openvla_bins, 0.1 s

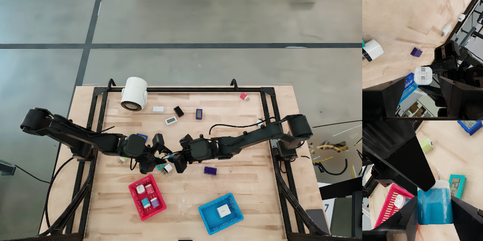R -37 160 914, -86 21 47, 40 -30 87, 28. L -60 153 909, 85 23 47, 46 -75 -47, 53. Camera 1027, 0 -43 -91

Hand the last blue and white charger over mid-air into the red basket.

128 128 128 128 128 128 0 129 128 129 128 128 128 172
